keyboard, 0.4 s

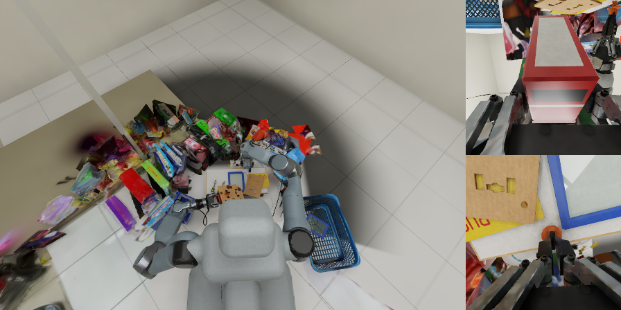R 89 1480 665, 0 100 0, -99 0 14, 7. L -53 1375 431, 95 9 30, -30 0 95, 50. Camera 1647, 0 88 47, 100 1 0

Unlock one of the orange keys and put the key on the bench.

R> f8 x7 L> x41
